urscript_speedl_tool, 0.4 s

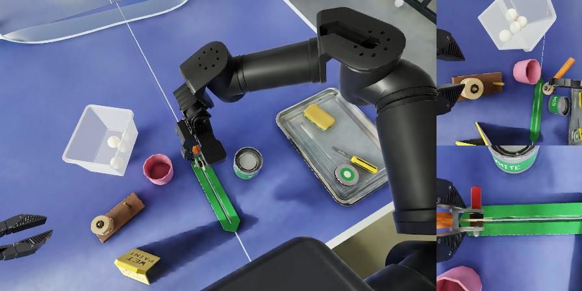R -63 687 303, 0 100 1, -90 1 -45, 33. L -419 605 71, 56 71 44, 62 0 -79, 34. Camera 756, 0 90 43, 100 0 0

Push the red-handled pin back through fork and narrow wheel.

speedl(in_tool([-0.003, 0.000, 0.009, 0.00, 0.01, -0.01]), a=5) # right
rq_move(255) # right
speedl(in_tool([0.000, 0.000, 0.000, 0.00, 0.00, 0.00]), a=5) # left
rq_move(175) # left
